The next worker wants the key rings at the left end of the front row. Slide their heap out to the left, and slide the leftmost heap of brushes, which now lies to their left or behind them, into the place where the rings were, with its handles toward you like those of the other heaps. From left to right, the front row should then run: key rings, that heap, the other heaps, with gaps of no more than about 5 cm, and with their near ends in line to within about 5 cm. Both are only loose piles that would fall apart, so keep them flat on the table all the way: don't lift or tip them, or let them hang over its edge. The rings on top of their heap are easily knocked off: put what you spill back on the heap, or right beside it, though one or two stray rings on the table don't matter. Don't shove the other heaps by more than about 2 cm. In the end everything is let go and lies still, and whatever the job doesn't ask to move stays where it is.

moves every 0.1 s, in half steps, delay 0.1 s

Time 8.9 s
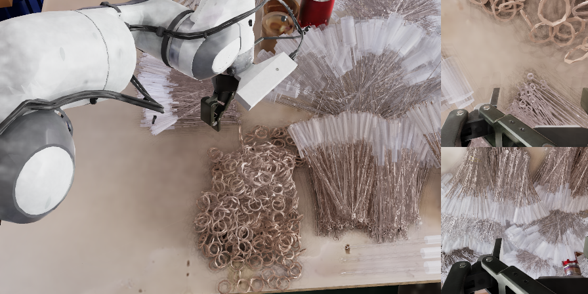C558 R607625339501589546400502497089e594579190 L503717405505600495433500425088e435607318

L505520503
L505518503
L503514506
L503508506
L503504508
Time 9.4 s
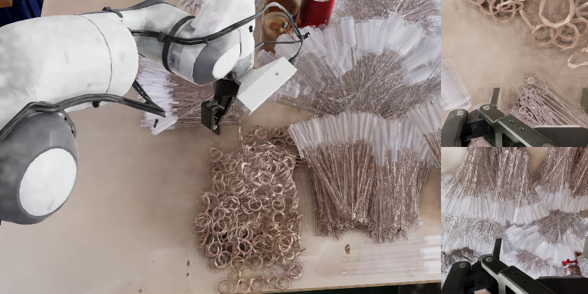C558 R607625339501589546400502497089e594579190 L503720405505600495433499425088e435608318

L503502508
L503502508
L503502504
hold
hold
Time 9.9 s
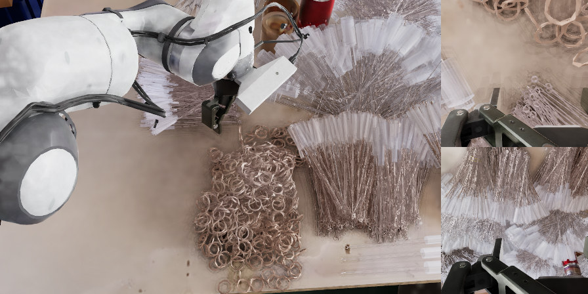C558 R607625339501589546400502497089e594579190 L503719406506600497434501425088e435608318

L497502496
L497502496
L497500496
hold
hold
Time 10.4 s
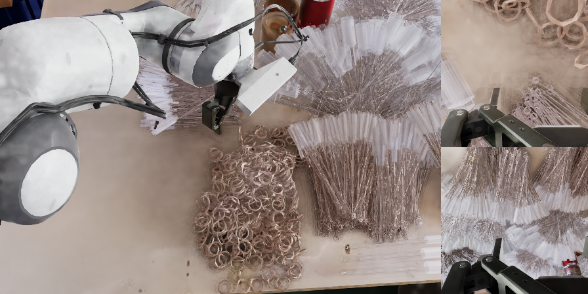C558 R607625339501589546400502497089e594579190 L503720406506600497434501425088e435609319

hold
L498496498
L489496508
L478496516
L467496518500504500500
L458496518500508500500
L447494509500518500500
L435494501500526500500
L413494499500534502500
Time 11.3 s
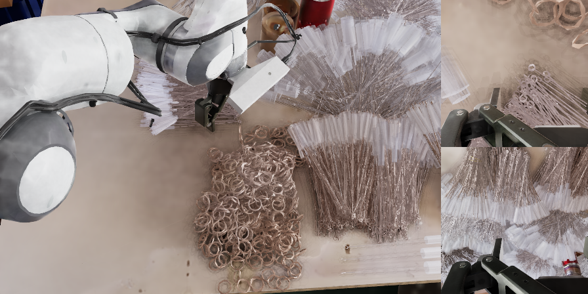C558 R607625339501589546400502497089e594579190 L499721408505600498430502429088e433607319

L393492494500538502500
L383492494498542502500
L383492494498544502500
L386492496498546502500
L392492499498546502500
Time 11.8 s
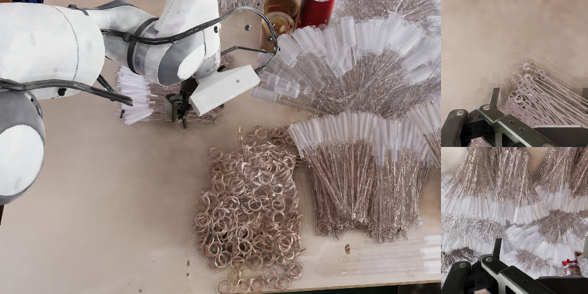C558 R607625339501589546400502497089e594579190 L485721408504600498416502446088e427602319

L397492502496548503500
L397492506496548503500
L401490513498548502500
L405490517498544502500
L425490513498534500500
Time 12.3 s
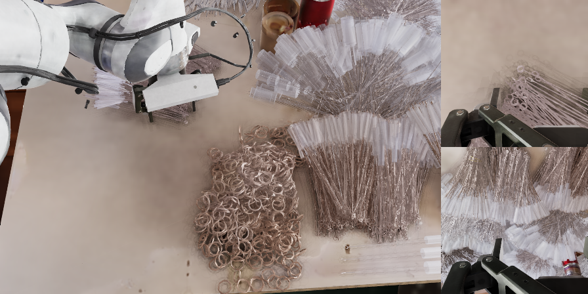C558 R607625339501589546400502497089e594579190 L469721409501600497404500471088e419598320

L435490513498530500500
L444490514498528500500
L448488515498526500500
L450488515498524500500
L454488514498520500500
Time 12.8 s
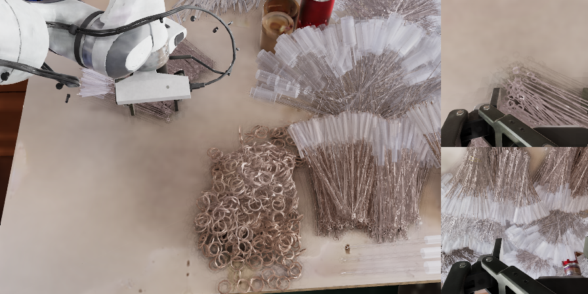C558 R607625339501589546400502497089e594579190 L460721412500600496401500489088e414598321

L460488513498518500500
L462488513498516500500
L464488513498516500500
L464488514498516500500
L468488514498512500500
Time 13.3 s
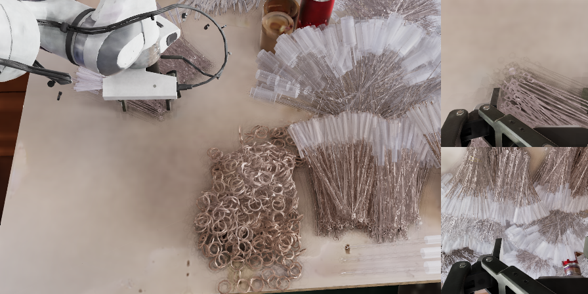C558 R607625339501589546400502497089e594579190 L457721413500600497400500496088e413598321

L473488511498510500500
L477488510498506500500
L479490510498506500500
L481488509
L481488509
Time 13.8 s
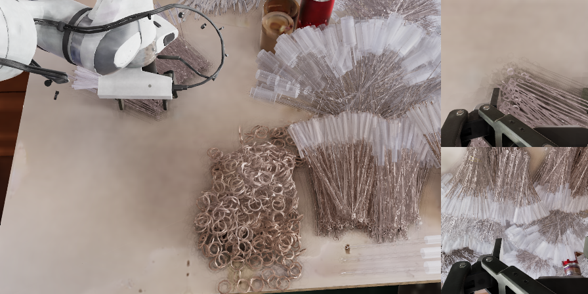C558 R607625339501589546400502497089e594579190 L455721413499600497400499499088e412598321

L483490509
L489490508
L497492507
L503496506
L507498503
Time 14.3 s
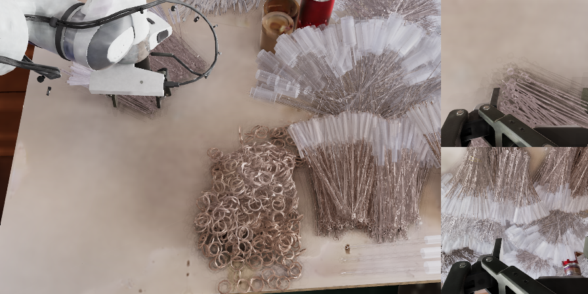C558 R607625339501589546400502497089e594579190 L452720414499600495400499501088e410598321

L509500503
L507500503
L506500501
L506502501
L506502501
L506502501
L506502501
L506502501
L504502501
L504502499
L504502499
L504504499
L502504500
L502504500
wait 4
L499496494
L500488490
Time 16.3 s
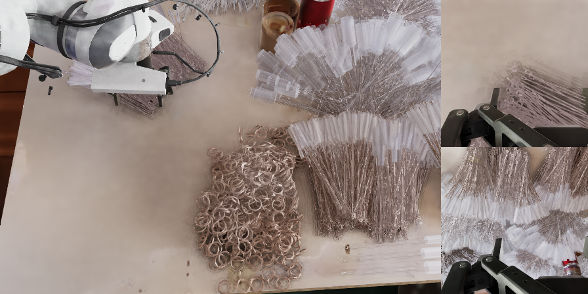C558 R607625339501589546400502497089e594579190 L453719415499600496400499501088e411597321

L499464484
L498438476
L497396474
L497358472
L506334462498496500500
L511332445494490501500
L529380424492478501500
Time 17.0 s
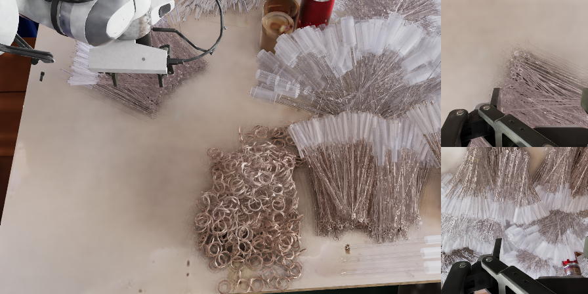C558 R607625339501589546400502497089e594579190 L455698416499600499400499499088e411589316

L547430410492468501500
L547472412492468501500
L555494409492466501500
L556496413492462501500
L544494425494466501500
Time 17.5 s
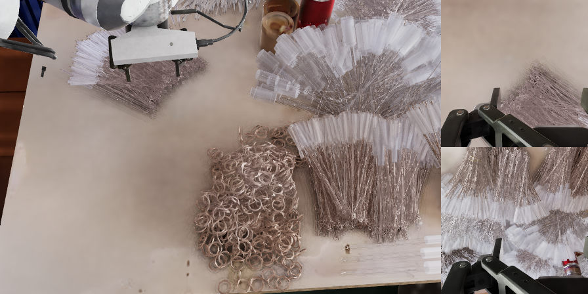C558 R607625339501589546400502497089e594579190 L467689406499600498402498478088e415580309

L546490427496464503500
L548488425498460502500
L538488430498466502500
L544490427498464502500
L548490425498460502500
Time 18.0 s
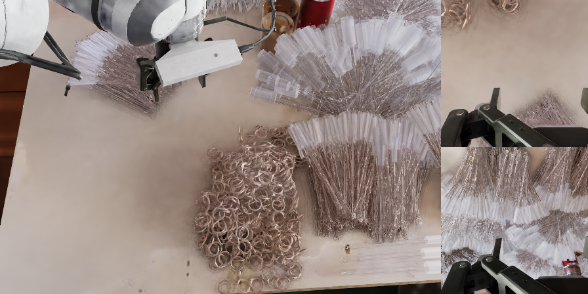C558 R607625339501589546400502497089e594579190 L478689398498600499409497458088e420579306

L539492432498466502500
L542494430498464502500
L546494427498460502500
L537494435496464501500
L543494432498464500500
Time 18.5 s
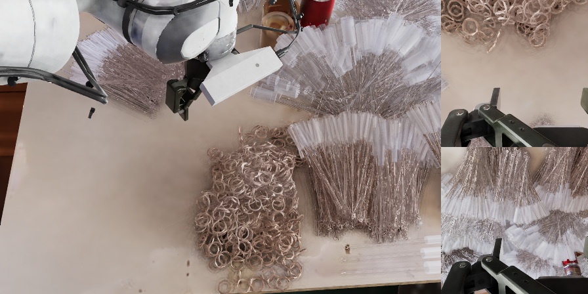C558 R607625339501589546400502497089e594579190 L492688389496600499423497436088e426577302

L544494429498462502500
L535494435498466502500
L541494432498464502500
L544492429498460502500
L534492437496464503500
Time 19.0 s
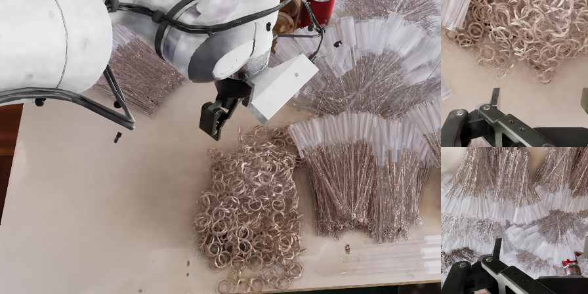C558 R607625339501589546400502497089e594579190 L504689380496600500440498420088e431577299

L539492434498464502500
L545492433498460502500
L537492443496464503500
L542492440496464503500
L548492439496460503500
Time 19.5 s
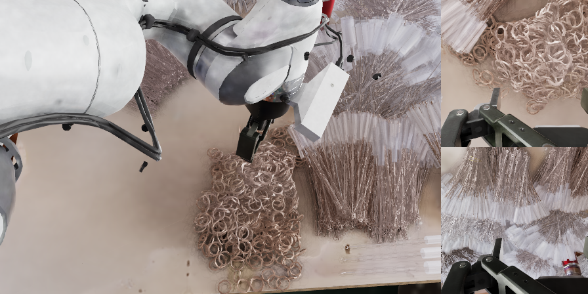C558 R607625339501589546400502497089e594579190 L515688371495600501458499409088e436577296

L539494446496466503500
L543496444496464503500
L541500446494464503500
L540502448494466503500
L524504461492476503500
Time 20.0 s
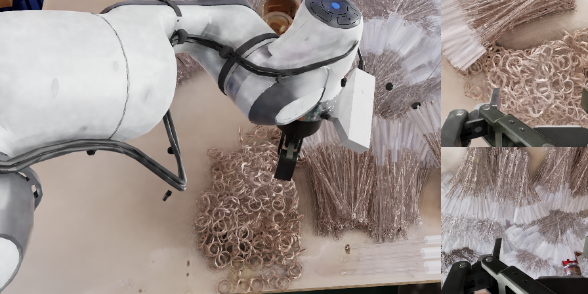C558 R607625339501589546400502497089e594579190 L526687363495600503480502402088e441577293

L519504468492480503500
L514504473492480503500
L514504473492480503500
L511504472493482505500
L509504472493486505500
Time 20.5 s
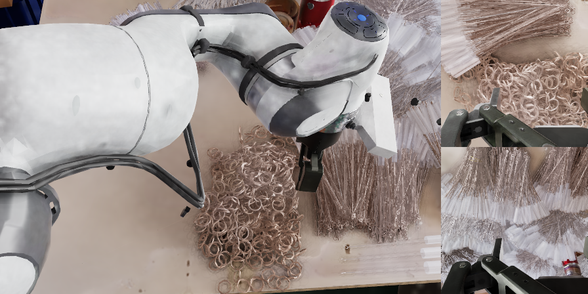C558 R607625339501589546400502497089e594579190 L533687358495600503494503400088e445579291

L506504477492488503500
L504504479492490503500
L500504480492490503500
L500504478492488503500
L497504480492490503500
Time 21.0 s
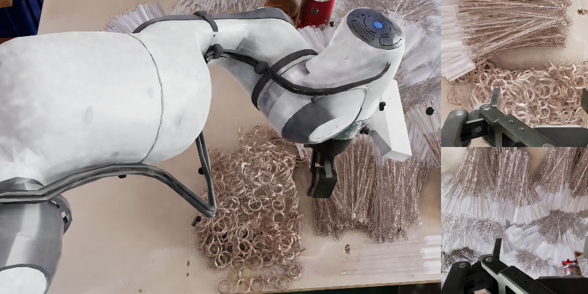C558 R607625339501589546400502497089e594579190 L536687356495600503500503400088e446580290

L493504483492494503500
L489504486492496503500
L488504488491498504500
L488504488491498504500
L488504488491498504500e507502495
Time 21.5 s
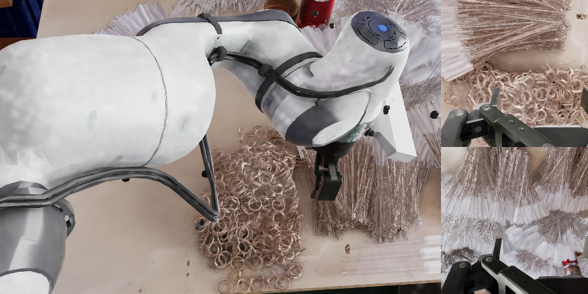C558 R607625339501589546400502497089e594579190 L536687355494600502502503400088e447580290

L490502492494500503500
L493502495
L497500494
L497498496
hold
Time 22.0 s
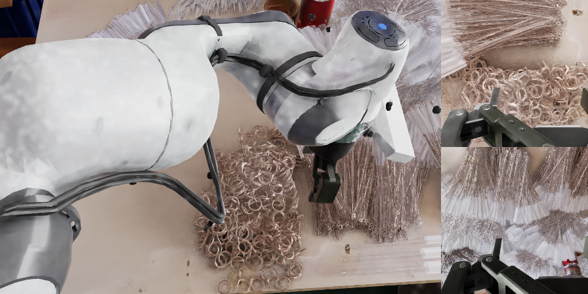C558 R607625339501589546400502497089e594579190 L535688354493600500502500400088e448580289

hold
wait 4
L500508500
L500518500
L503546504
L503574506500498500500
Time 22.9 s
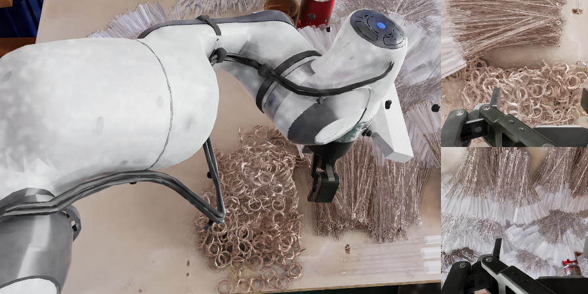C558 R607625339501589546400502497089e594579190 L535688354493600500502500400088e448581290

L505600507
L508614509
L507604507e534546510
L507592507e533540504
L507574505
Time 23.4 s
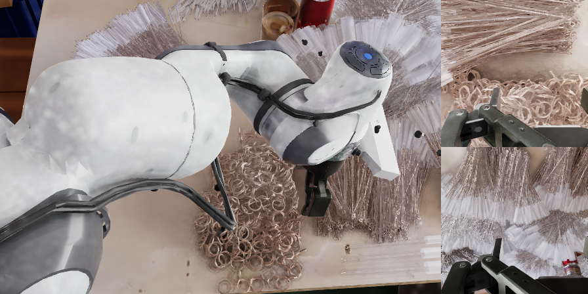C558 R607625339501589546400502497089e594579190 L534704354492600498503498400088e452587292

L509560505
L509542505
L507536507
L508534509
L507534507
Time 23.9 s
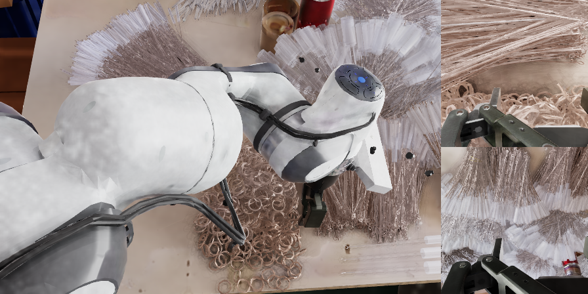C558 R607625339501589546400502497089e594579190 L534713354491600499503499400088e455591293

L509534506e518520497
L509528506e517518495
L509528506
L511528506
L511530506
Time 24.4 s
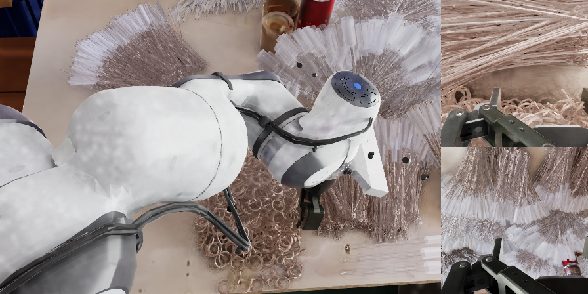C558 R607625339501589546400502497089e594579190 L534716354492600499503499400088e457592292

L510528508
L508522509
L508518509
L509514506
L509512506
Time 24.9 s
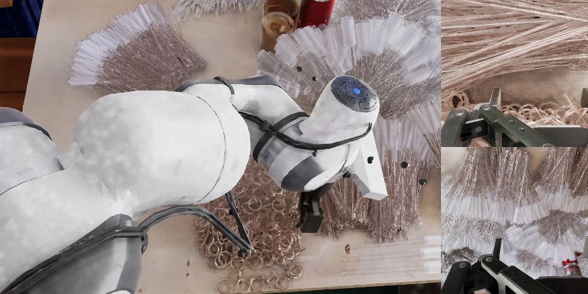C558 R607625339501589546400502497089e594579190 L534719354491600499503499400088e458594292

L509512506
L507512505
L505510503
L502506502
hold
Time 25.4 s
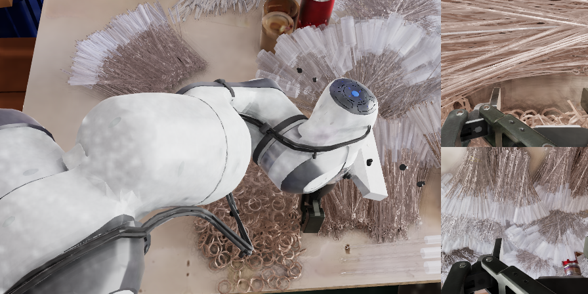C558 R607625339501589546400502497089e594579190 L535720355493600500503500400088e458594293

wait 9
L483498497
L470498493500504500500
L454496484500514500500
L442492472500522500500
L424486463500530500500
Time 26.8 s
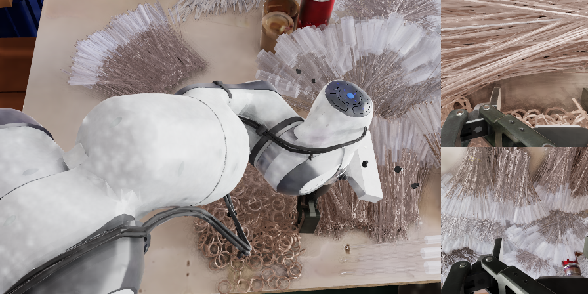C558 R607625339501589546400502497089e594579190 L533722355493600501497500400088e457593292

L406484460498534502500
L388486465498536502500
L378486475499534504500
L376486489501530504500
L376488498501526504500
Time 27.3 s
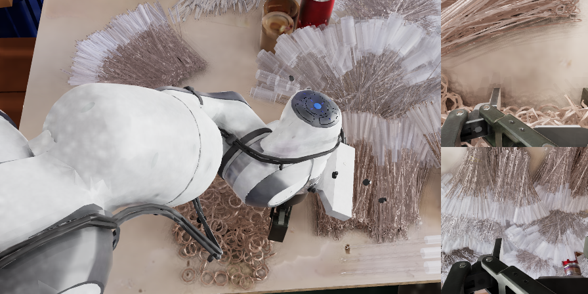C558 R607625339501589546400502497089e594579190 L522721351495600501480500402088e452586291

L380488511501518504500
L386490522501510504500
L394490533503500504500
L402490542503494504500
L409490551503484504500
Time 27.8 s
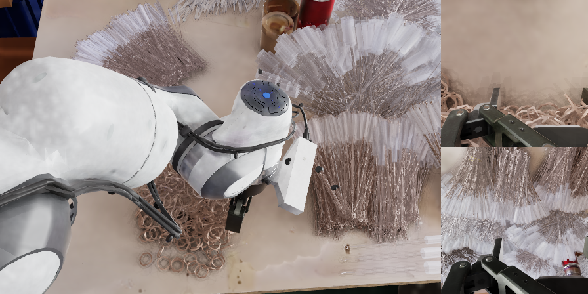C558 R607625339501589546400502497089e594579190 L505721356494600500474499403088e445580292

L413490558503478504500
L415492562503472504500
L420492563502464502500
L423492560500458502500
L429494555500458502500
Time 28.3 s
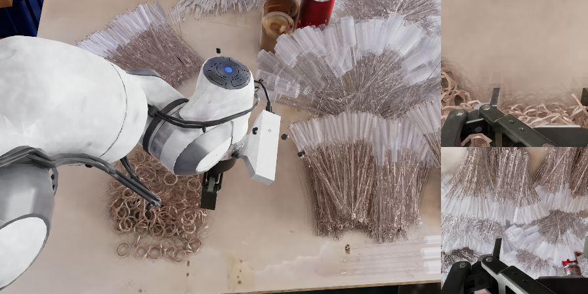C558 R607625339501589546400502497089e594579190 L491720368494600501491500400088e440579296

L444496540498468502500
L451500531498470502500
L455502522496472503500
L457504520496474503500
L456506516496476503500
